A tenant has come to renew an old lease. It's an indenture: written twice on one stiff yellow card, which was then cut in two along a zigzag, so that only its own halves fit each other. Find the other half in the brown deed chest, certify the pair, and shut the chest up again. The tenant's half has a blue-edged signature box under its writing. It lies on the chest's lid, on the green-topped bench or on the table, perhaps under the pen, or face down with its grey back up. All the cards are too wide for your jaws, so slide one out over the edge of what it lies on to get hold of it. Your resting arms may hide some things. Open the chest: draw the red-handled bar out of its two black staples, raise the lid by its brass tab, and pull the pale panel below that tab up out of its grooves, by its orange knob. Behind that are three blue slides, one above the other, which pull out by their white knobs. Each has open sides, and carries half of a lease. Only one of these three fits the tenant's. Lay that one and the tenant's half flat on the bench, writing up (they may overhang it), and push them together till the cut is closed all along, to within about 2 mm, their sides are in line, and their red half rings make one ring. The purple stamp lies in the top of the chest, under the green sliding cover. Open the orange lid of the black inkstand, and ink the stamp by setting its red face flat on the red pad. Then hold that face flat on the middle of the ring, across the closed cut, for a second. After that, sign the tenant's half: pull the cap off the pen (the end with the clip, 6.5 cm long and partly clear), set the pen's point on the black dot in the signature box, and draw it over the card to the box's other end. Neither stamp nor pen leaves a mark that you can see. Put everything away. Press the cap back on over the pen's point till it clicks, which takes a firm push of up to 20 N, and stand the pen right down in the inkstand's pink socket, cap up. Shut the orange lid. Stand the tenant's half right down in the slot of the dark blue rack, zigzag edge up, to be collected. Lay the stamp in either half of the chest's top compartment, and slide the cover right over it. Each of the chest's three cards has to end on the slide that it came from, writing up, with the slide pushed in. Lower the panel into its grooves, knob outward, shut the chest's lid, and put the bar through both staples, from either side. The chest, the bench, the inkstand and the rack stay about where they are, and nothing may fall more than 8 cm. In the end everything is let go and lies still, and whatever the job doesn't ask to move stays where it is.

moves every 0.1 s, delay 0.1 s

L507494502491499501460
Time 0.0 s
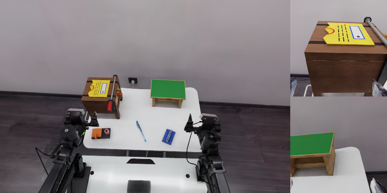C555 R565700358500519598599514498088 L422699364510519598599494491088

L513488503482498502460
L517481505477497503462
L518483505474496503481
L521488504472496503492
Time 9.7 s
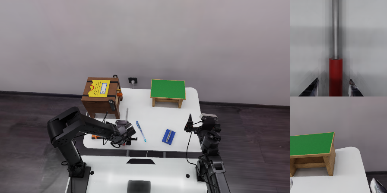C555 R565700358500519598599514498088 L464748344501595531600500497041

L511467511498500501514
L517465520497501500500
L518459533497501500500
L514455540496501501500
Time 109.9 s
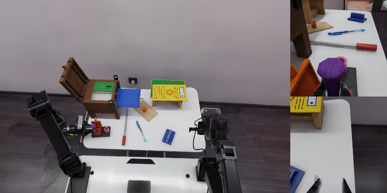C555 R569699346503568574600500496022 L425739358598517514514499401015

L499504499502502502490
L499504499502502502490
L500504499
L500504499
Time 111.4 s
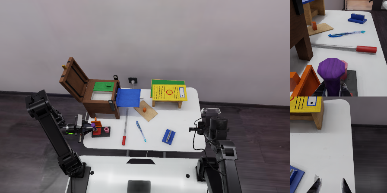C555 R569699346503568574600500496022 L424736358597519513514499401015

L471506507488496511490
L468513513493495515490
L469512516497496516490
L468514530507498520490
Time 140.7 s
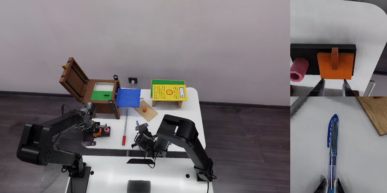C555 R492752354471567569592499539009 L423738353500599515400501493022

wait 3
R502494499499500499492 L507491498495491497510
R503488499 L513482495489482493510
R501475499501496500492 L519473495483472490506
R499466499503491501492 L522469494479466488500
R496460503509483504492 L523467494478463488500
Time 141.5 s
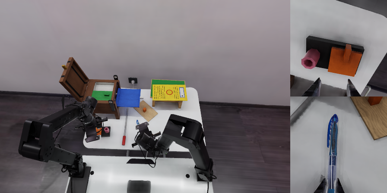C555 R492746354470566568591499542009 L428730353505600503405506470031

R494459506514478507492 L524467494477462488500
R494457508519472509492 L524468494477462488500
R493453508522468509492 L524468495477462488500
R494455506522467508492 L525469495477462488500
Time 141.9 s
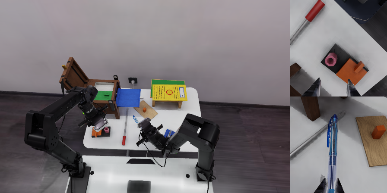C555 R493733356448553566577496564009 L436718353523596484429505430031

R494457504522468507492 L525470496477462488500
R495461502520470507492 L526471497477462487500
R496463500519472506492 L526471499477462487500
R497468498517472505492 L527472503479462486500
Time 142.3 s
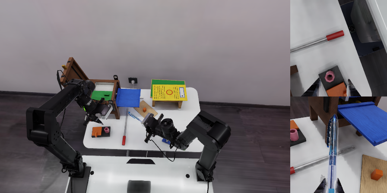C555 R492720360423534553551484584009 L445707353545586475468490406031

R498472497515472504492 L527474508481462486500
R498471497515472505492 L527474508481463486500
R499469497516471505492 L526474506480463485500
R499469499516475506492 L525476504479464485500
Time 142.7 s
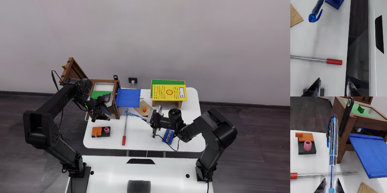C555 R492710361408522531524470592009 L453699354567572482509468406031

R500472500515479505492 L524477504480465486500
R500483498509486503492 L523479505481468487500
R500493496503493501492 L522480505483470487500
R499499495500496501492 L518484507484471489500
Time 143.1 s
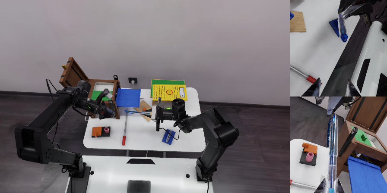C555 R492701362402514514507457590009 L461692354580560498540444427031

R499498497 L516486509485471490500
R499497497 L515488507486475491500
R499496497 L514489504487478491500
R500497498 L509492504492487494500
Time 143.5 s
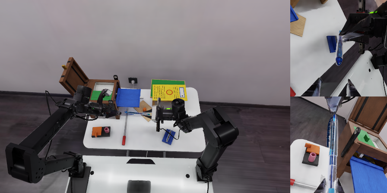C555 R492702361402514512506457590009 L466689355584553515553428455031

R500498499 L504494505497494497500
L501496504
L501497503
L501496503
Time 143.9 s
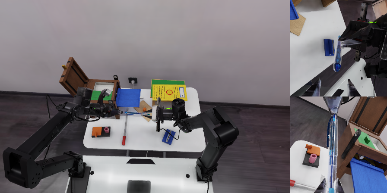C555 R492701361401513512505457590009 L468688355584552518554424464031

L501496503
L501497503
L501498502
L501498501
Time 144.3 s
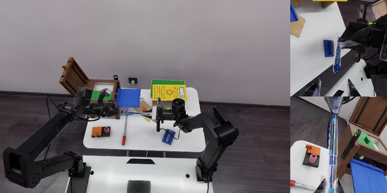C555 R492701361401513511505457590009 L468687356584551519554424464031

hold
hold
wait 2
L508506501502497500500
L517511503504494501500
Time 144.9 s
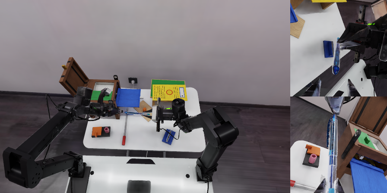C555 R492701361401513511505457590009 L469687356584551519554424463031

L519512506504494501500
L516509509502495500500
L515509508
L515510507
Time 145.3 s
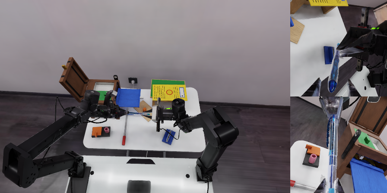C555 R492701361401513511505457590009 L475691357583550525556426463031

L509508502499500500500
L503505498499501500500
L500503497
L500502498
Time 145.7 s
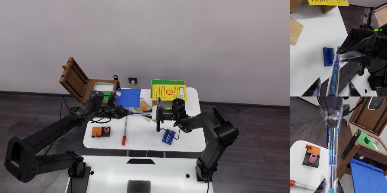C555 R492701361401513511505457590009 L478693358583551525556426463031

L500502498499501500469
L500502498499501500469
L500502498500500500482
L500502499500500500491
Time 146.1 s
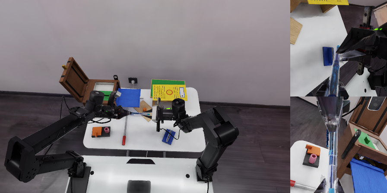C555 R492701361401513511505457590009 L479693357583550524556426463010

L499502499500500500491
L500501499499500500491
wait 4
R503502502 L495499498
R507504503 L491496497
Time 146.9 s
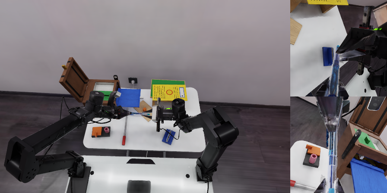C555 R492701361401513511505457590009 L479693357583550524556425463010

R510506505 L488494496
R514510507500503498492 L486494497
R517514511499505497492 L484494500
R518516512498506497492 L484494501501498502491
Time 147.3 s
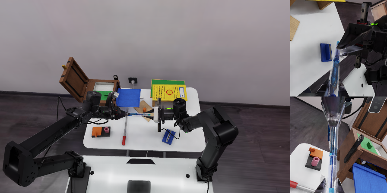C555 R494701361401511508503456590009 L475691355584550522555424464010

R510509505 L489492497
R510508504 L490491496
R506505502 L494492498
R503503498 L498494500
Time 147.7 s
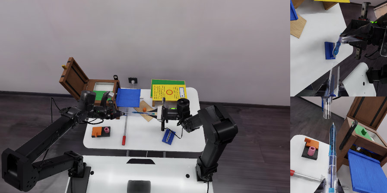C555 R499704364402513513506457590009 L471690354583551523556425465011

R501501497 L500495502
R501501498 L500494502
R500501498 L500495502
R500502498 L501495502
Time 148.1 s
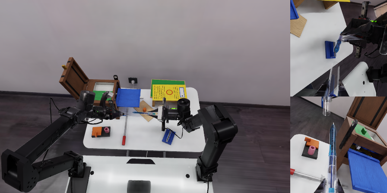C555 R499705364402513513506456590009 L470690354583551522556425465010

R500502498 L501496502
R500501498 L500496502
L500497502
hold
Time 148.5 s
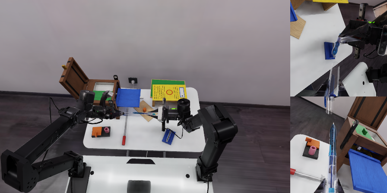C555 R499705363402513512505456590009 L470689354583551523556425464010

hold
hold
hold
R505503505493501500492
R511506511487502500492
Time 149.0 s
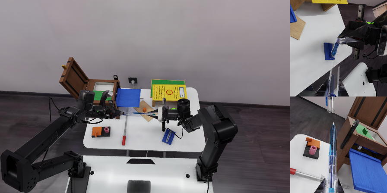C555 R499705363402513512505457590009 L470689355583550523555425463010

R512506526478507499492
R509504536472512498492
R508500541466515498492
R510500541461516498492
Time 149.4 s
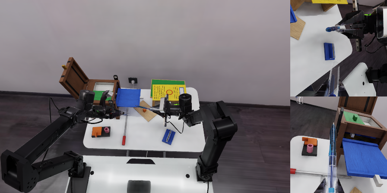C555 R503706373403517517514482597009 L470689355583550523555425463010

R512499539459517499492
R514500536459517500492
R516499533459518501492
R517498532459519501492
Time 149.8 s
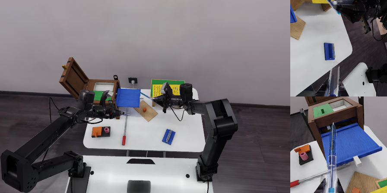C555 R507705387407527525533527591009 L470689355583550523555425463010

R518497529460519502492
R519497526460519503492
R521496523461520503492
R521496522461521503492
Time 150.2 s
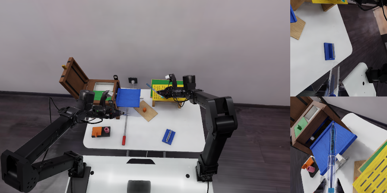C555 R514703398412538530548566558009 L470689355583550523555425463010

R522495518462522503492
R523496516462522503492
R524495513463523504492
R525496511463523504492
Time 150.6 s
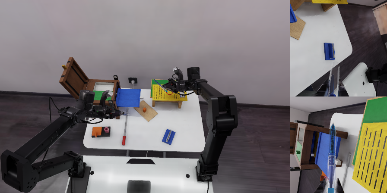C555 R522701404419548533553584509009 L470689355583550523555425463010

R525495508463524504492
R526495506464524504492
R526495503464525504492
R526495501464525503492
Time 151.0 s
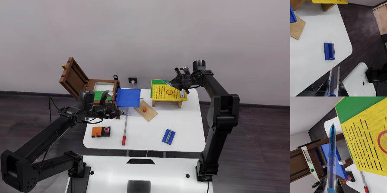C555 R531698407425558532543580458009 L470689355583550523555425463010

R525496498465526503492
R525496496465526503492
R526496495465527503492
R526495493466527503492
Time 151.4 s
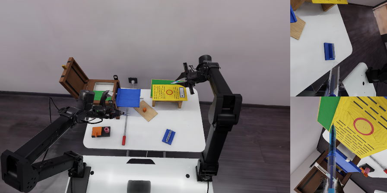C555 R540695407431567528521555419009 L470689355583550523555425463010

R525496490467527503492
R524496489467527503492
R521497489471524502492
R518498489475521501492
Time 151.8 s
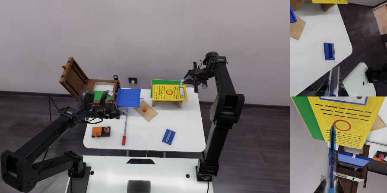C555 R549693404436574522490521403009 L470689355583550523555425463010

R513502492482515500492
R509506495487511500492
R505515498493507500492
R503521500497503501492
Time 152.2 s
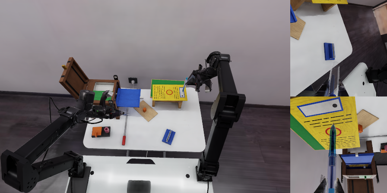C555 R552693402438577518473501404009 L470689355583550523555425463010

R502514501
R502503502
hold
hold
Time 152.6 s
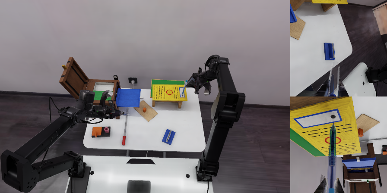C555 R553698402439577518471499404009 L470689355583550523555425463010

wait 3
R501501499
R502503499
R501503500
hold
R500504501501500499492
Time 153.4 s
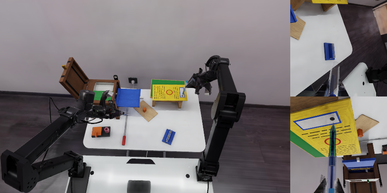C555 R553699401438577518471498404009 L470689355583550523555425463010

R501507500
R502508500500500498492
R502507501
R502505501
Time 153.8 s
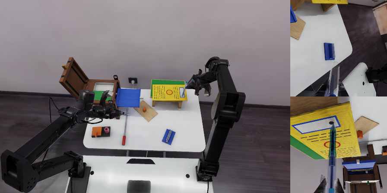C555 R553701401438577517471498404009 L470689355583550523555425463010

R502505501
R502505501
R502505501
R502505501
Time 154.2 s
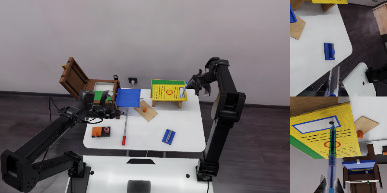C555 R553701401438576518470498404009 L470689355583550523555425463010

R502505501
R502504501
R502504501
R502504501
R503504501
R503504502
R503504501
R502503507
R502503513
R503503517
R503503516
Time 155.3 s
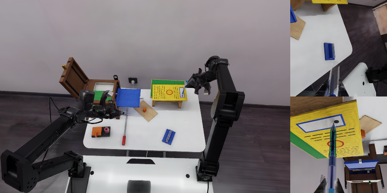C555 R553701404438576518471499404009 L470689355583550523555425463010

R503503516
R503503516
R503503516
R503503516
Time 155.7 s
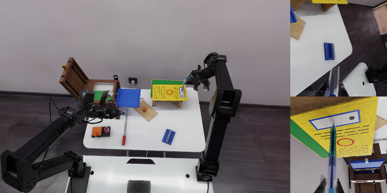C555 R553701410438576518471499404009 L470689355583550523555425463010

R503503516
R502503515
R502503509
R502503504
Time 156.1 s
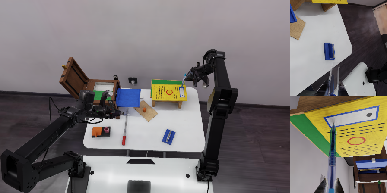C555 R553701415438576518471499404009 L470689355583550523555425463010

R503503501
R503503501
R502503501
R502503501
R503503501
R503503501
